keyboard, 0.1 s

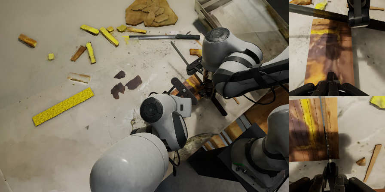R 290 883 285, 21 95 -24, 81 -3 59, 17. L 141 884 252, 35 88 31, 64 1 -77, 1. Camera 943, 0 95 31, 100 0 0

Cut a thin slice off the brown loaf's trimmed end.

R> x17 L> x1
